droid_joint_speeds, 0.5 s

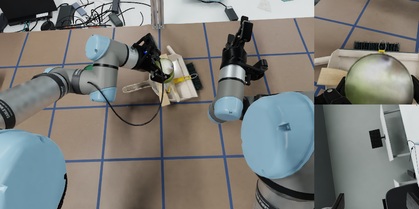R joints 94 -52 113 -247 -108 101, 694 -273 298, 97 -24 7, 12 18 -98, 88. L joints -99 -121 -100 -23 53 55, 642 -23 141, 22 -62 -75, -94 -33 0, 84. Camera 178 -17 824, 41 4 -91, -2 -100 -5

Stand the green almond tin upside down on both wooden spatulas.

[0.00, 0.00, 0.00, 0.00, 0.00, 0.00, 0.00, 0.00, -0.03, -0.01, 0.04, 0.00, 0.00, 0.50]
